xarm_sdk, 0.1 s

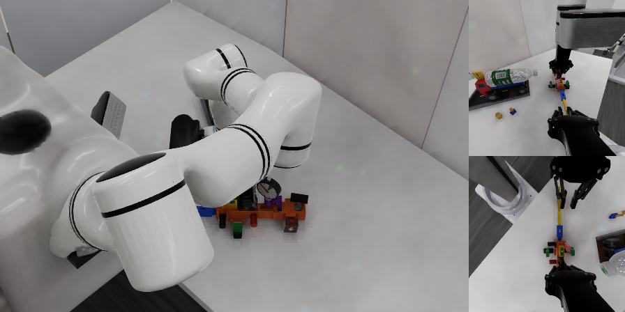R 343 -48 58, 12 -12 -98, 72 70 0, 8. L 241 76 58, 49 -55 -67, -75 -66 -1, 14. Camera -194 -531 1012, 47 46 -75, 70 -71 0
right.set_servo_cartesian([342.7, -48.2, 58.3, 179.9, 10.1, 134.3])
right.set_gripper_position(109)
left.set_servo_cartesian([241.2, 76.1, 58.1, -179.1, -47.8, -49.3])
left.set_gripper_position(187)

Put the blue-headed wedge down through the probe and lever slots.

right.set_servo_cartesian([342.6, -48.2, 58.3, 179.9, 10.1, 134.3])
right.set_gripper_position(0)
left.set_servo_cartesian([280.1, 112.7, 61.9, -176.0, -41.5, -62.1])
left.set_gripper_position(189)
